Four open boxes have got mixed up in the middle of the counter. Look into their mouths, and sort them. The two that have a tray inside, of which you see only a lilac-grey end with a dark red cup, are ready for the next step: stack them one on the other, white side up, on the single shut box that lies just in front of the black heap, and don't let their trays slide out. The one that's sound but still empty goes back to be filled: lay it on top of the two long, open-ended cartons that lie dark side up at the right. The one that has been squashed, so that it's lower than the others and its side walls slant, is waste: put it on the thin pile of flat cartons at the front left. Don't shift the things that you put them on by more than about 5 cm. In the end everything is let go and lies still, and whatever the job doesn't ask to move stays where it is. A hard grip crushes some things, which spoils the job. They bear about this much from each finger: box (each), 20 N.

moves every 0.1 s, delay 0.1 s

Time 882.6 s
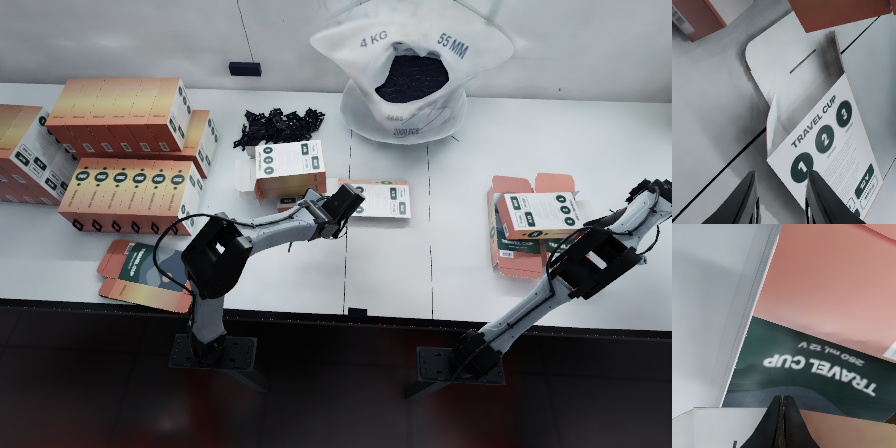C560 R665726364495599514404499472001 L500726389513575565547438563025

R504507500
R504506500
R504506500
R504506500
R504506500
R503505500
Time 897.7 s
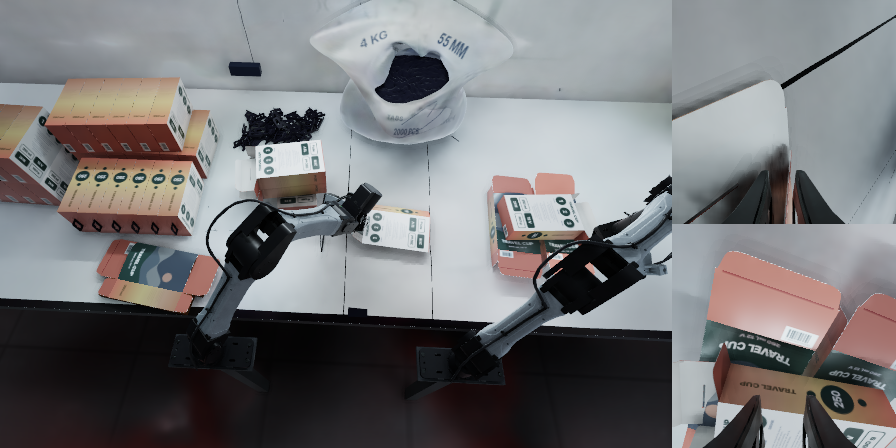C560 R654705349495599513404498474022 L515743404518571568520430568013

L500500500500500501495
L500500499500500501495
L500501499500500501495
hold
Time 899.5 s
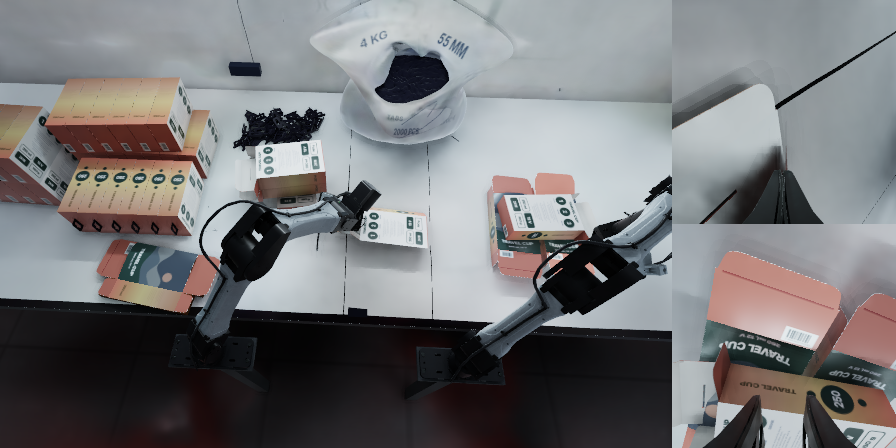C560 R654705349495599513404498474022 L511738400512575565524434571001

L512453497506503493500
L510468500504502494500
L508474500503502495500
L508473501504502495500
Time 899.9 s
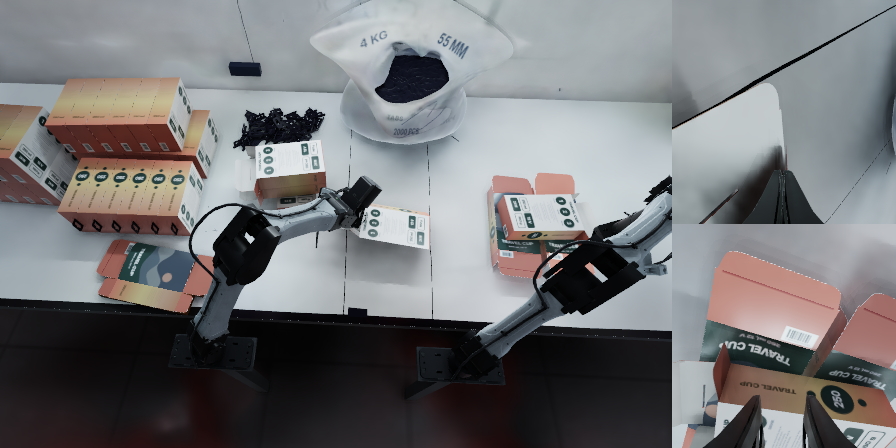C560 R654705349495599513404498474022 L512732399515574566525433570001

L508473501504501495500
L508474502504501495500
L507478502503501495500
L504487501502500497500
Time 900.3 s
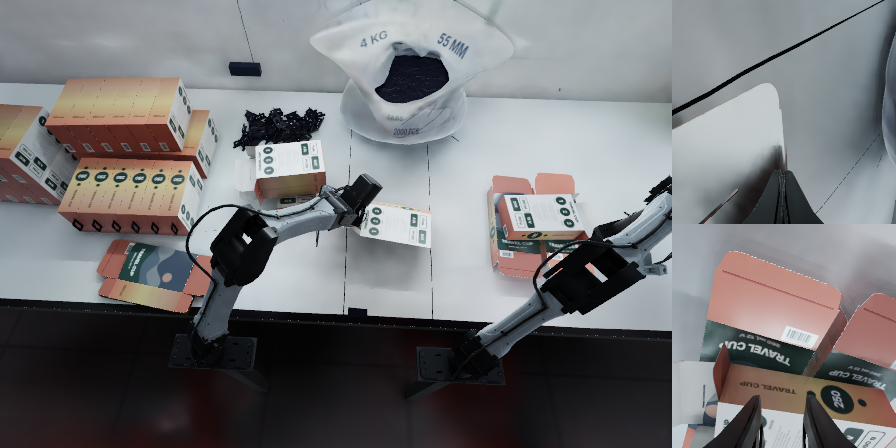C560 R654705349495599513404498474022 L514726399518572567523430568001

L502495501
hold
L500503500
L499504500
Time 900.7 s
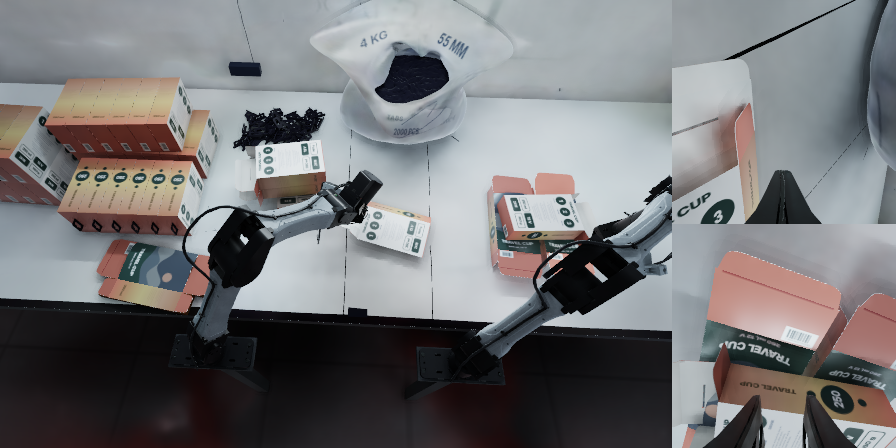C560 R654705349495599513404498474022 L514724399519571568522429567000

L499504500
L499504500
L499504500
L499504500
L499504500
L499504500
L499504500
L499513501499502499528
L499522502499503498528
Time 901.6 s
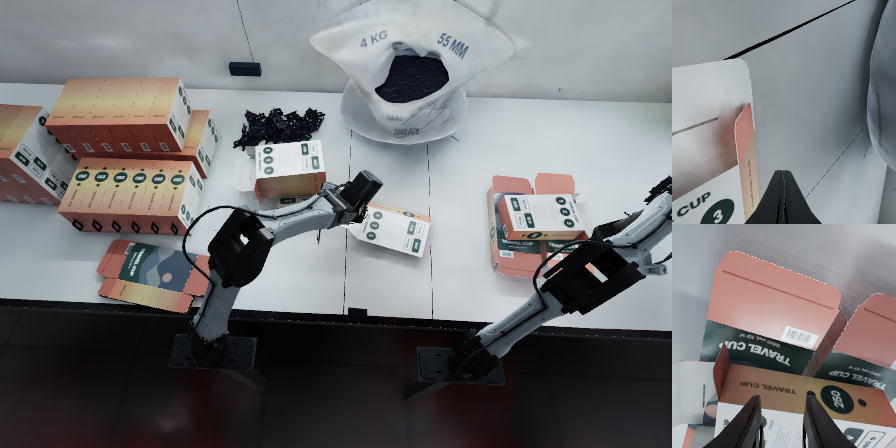C560 R654705349495599513404498474022 L515723400520570568522429567007

L496538501497505498514
L493550499494507500500
L491547499493506503500
L493545502493505505500
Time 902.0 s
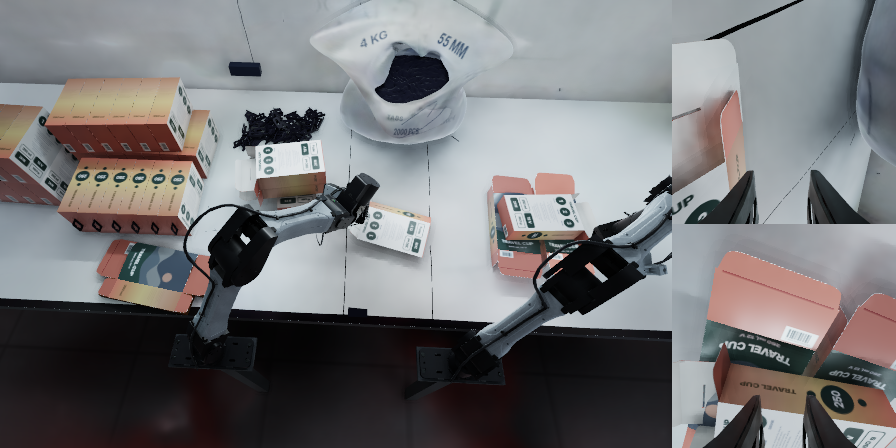C560 R654705349495599513404498474022 L517727401528566569518425564027

L498539504495504504500
L498533504496503503500
L498528507496502503500
L499521509497501502500
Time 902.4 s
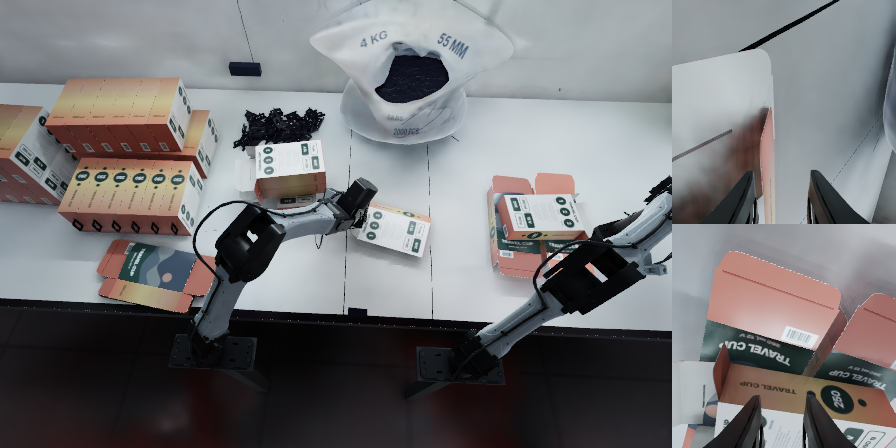C560 R654705349495599513404498474022 L517736402528569566521428566027

L501518510
L501517509
L499515507
L499514507
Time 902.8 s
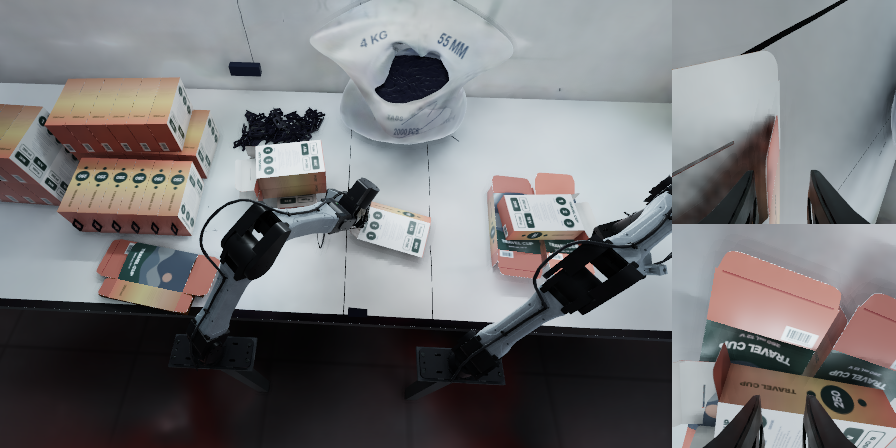C560 R654705349495599513404498474022 L519738404528570566521429567027

L500515508
L501516509
L499517507498502502500
L498516505498502502495
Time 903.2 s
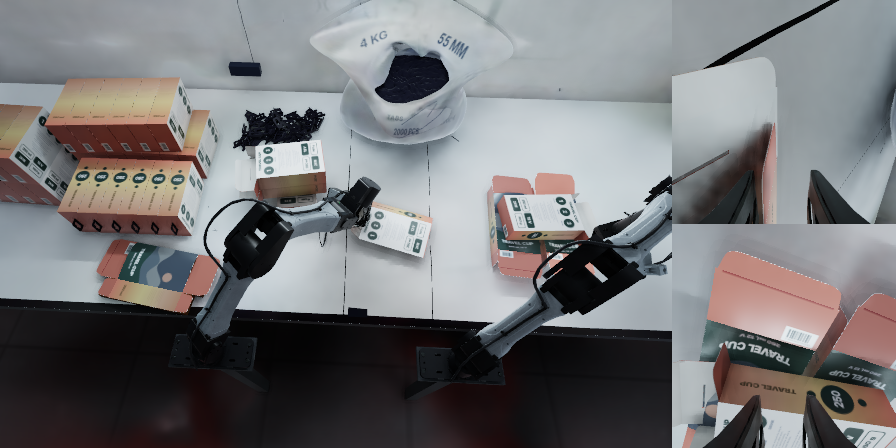C560 R654705349495599513404498474022 L520739405528570566521428566027

L497514503498502502495
L498512503498501502492
L498511503499501502492
L497512503499501502494
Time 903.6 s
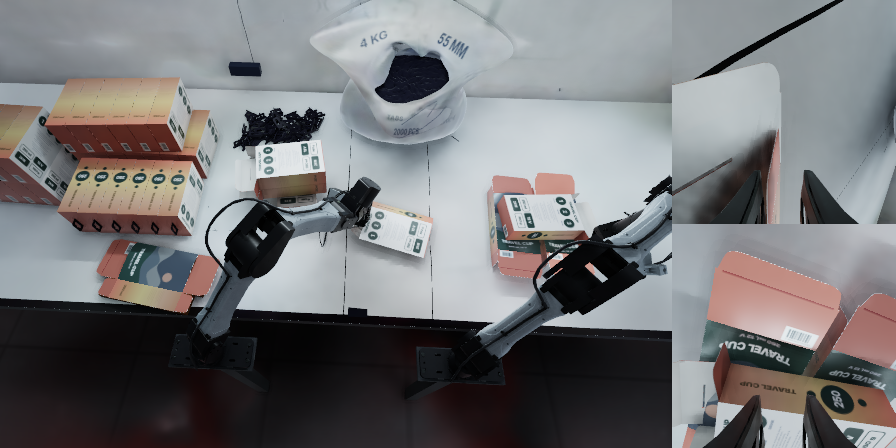C560 R654705349495599513404498474022 L520740406528570566521429567019

L496511502
L497507501
L499504500
hold
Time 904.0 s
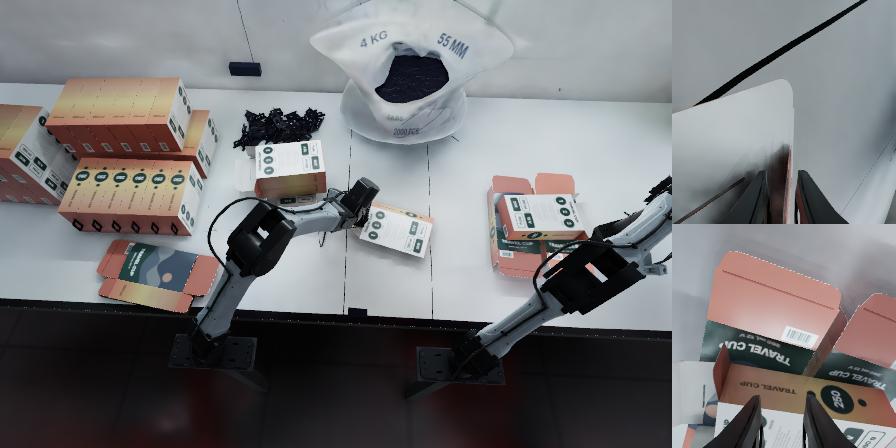C560 R654705349495599513404498474022 L519743406528571565523430567016

L500501499500500500495
L500501499499500500495
L500501499499500500495
L500500500500500500495
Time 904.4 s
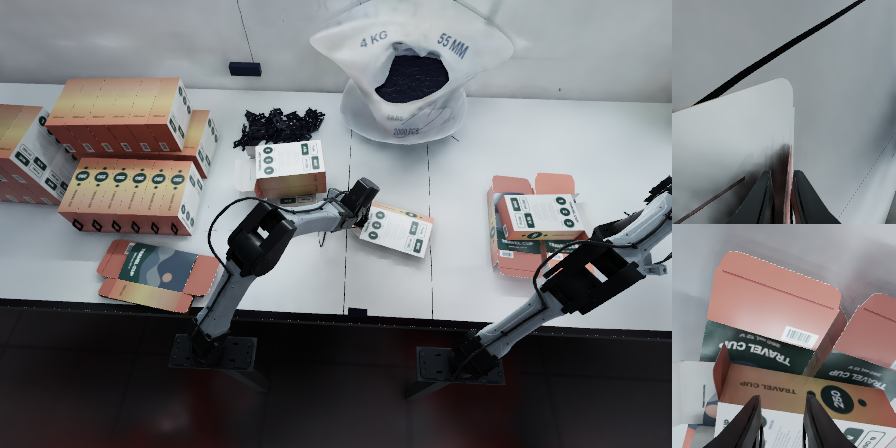C560 R654705349495599513404498474022 L519743406528571565523430567010

L500500500500500500495
hold
hold
hold
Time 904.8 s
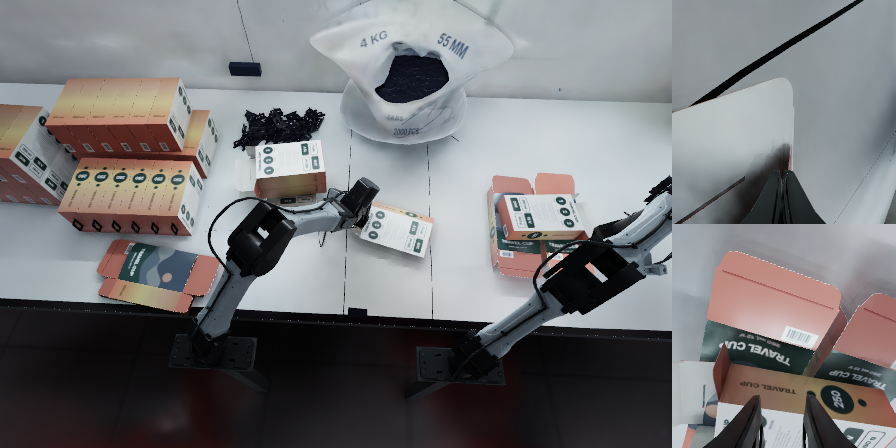C560 R654705349495599513404498474022 L520743406528571565523429567003

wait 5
L499498500
L499496500
L500491499
L500486499
L500480497
L501474496
L502470496
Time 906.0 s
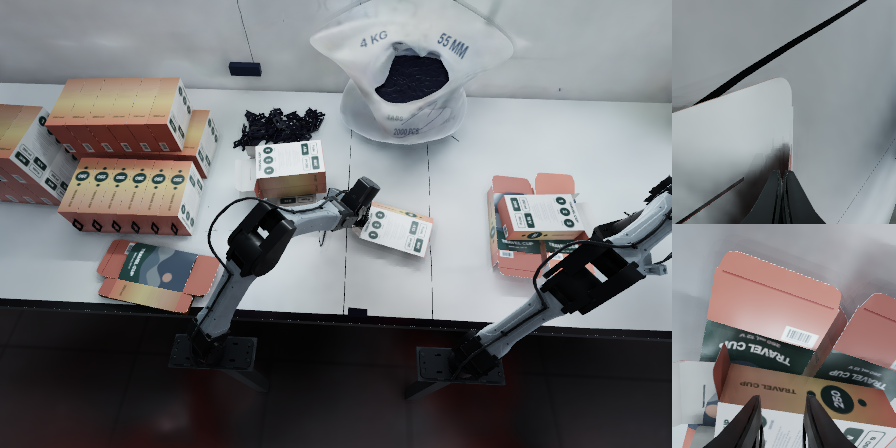C560 R654705349495599513404498474022 L519743406527572564524431568003

L503466497502499498500
L504467500503499497500
L505468501505499496500
L506468502505500495500
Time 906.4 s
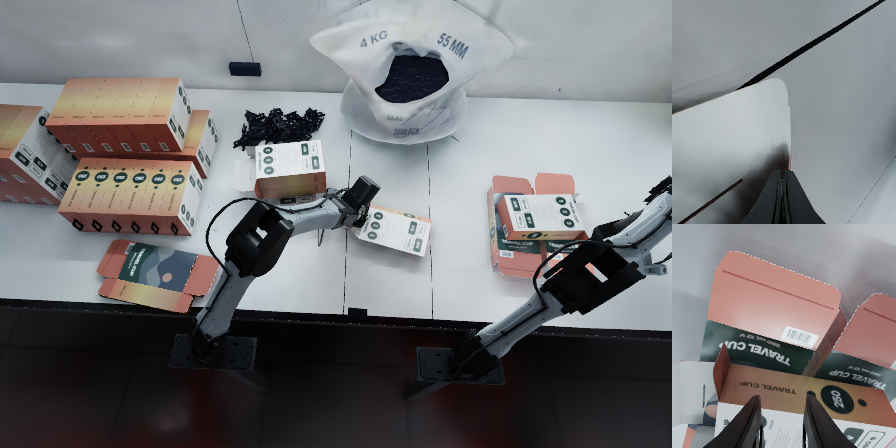C560 R654705349495599513404498474022 L518742404524575561527434570003

L506468502505499495500
L506468502505499495500
L506468502505499495500
L506472501505500496500
L504482501503500497500
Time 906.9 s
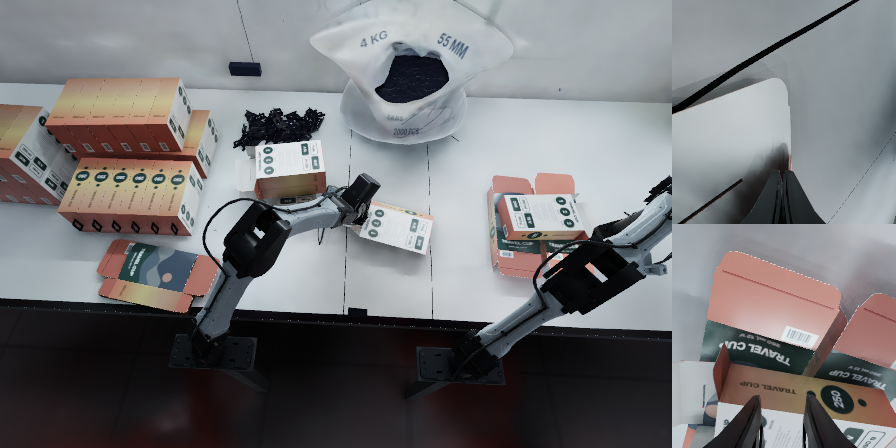C560 R654705349495599513404498474022 L519736405527572564525431568003

L502494501
hold
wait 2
L496500494
L492498486
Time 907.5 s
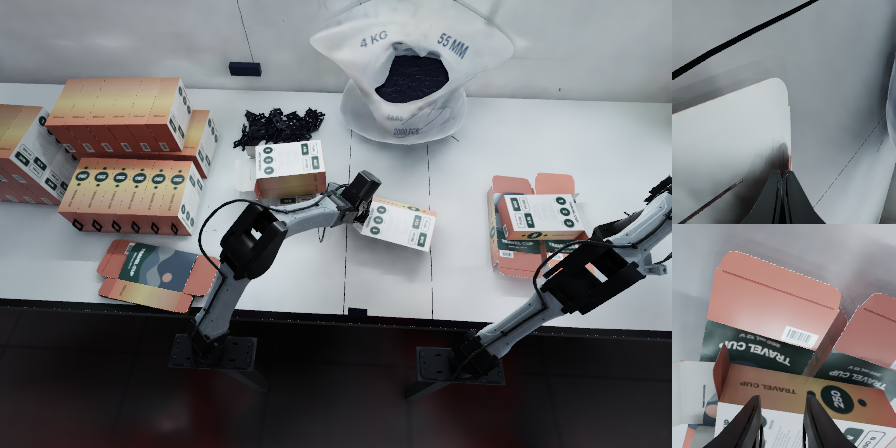C560 R654705349495599513404498474022 L519734405528571565524430567003

L483497473
L478497463
L480500467
L477502468
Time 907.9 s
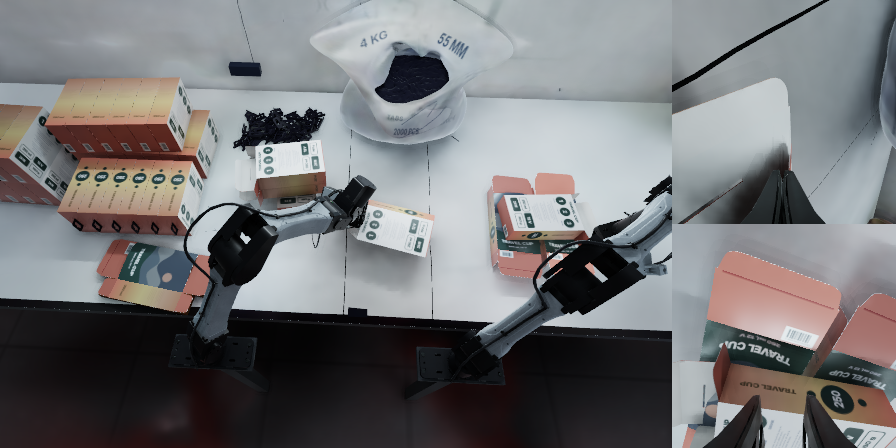C560 R654705349495599513404498474022 L515729397529570566523428566003

L472505467498499502500
L466505463498499503500
L475505473498499502500
L473505476498499502500
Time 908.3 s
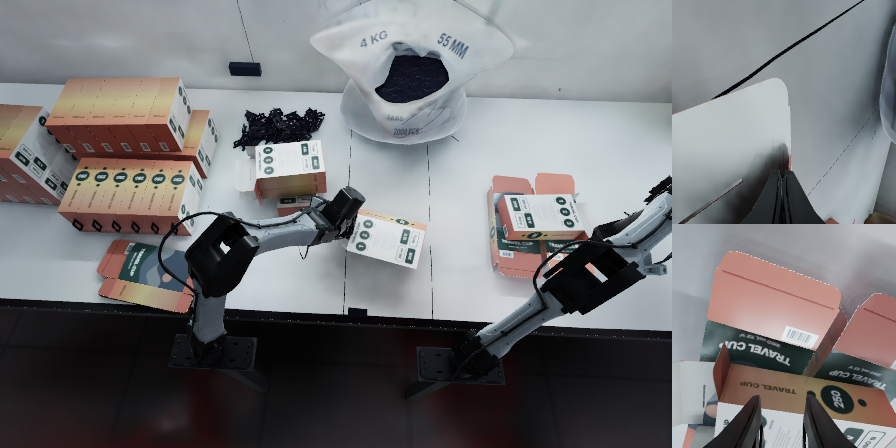C560 R654705349495599513404498474022 L508727389529569566522428566003

L467508475498499503500
L459509471497499503500
L469508480498499502500
L467509484498499502500
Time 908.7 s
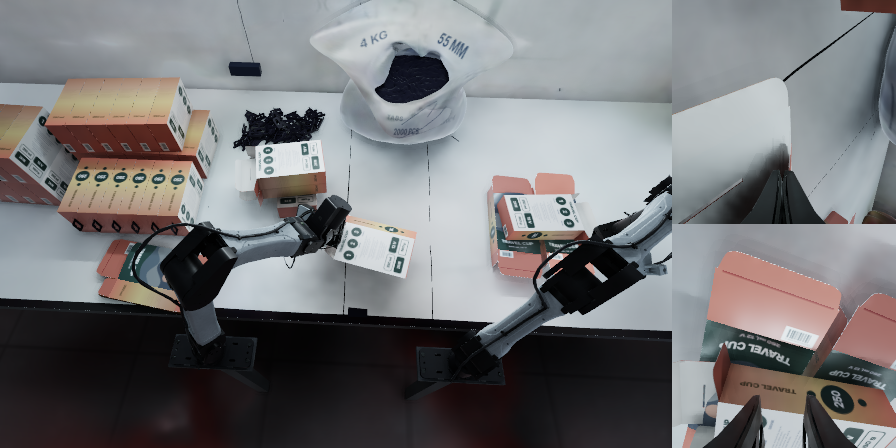C560 R654705349495599513404498474022 L499725382529569566521428566002

L460512485497499503500
L451513483496499504500
L465511487497500503500
L466513488497501503500
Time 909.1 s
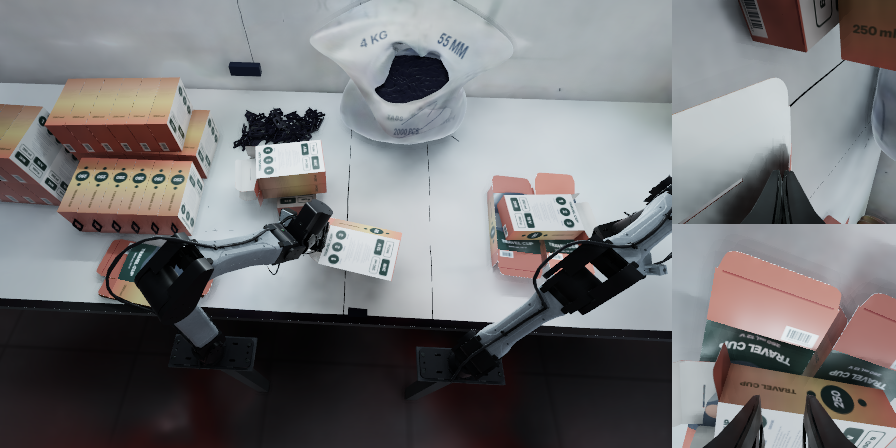C560 R654705349495599513404498474022 L488723379527568568518427566002

L462517488496502504500
L453517487495501504500
L467515489496502503500
L468515488496503503500
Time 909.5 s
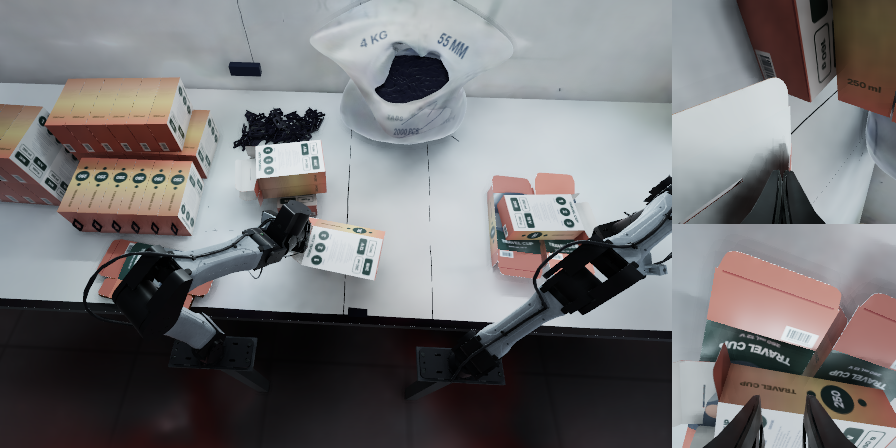C560 R654705349495599513404498474022 L476722378525568569516427566002

L464518486495504504500
L456517486495503504500
L470516487495504503500
L470519485495504503500
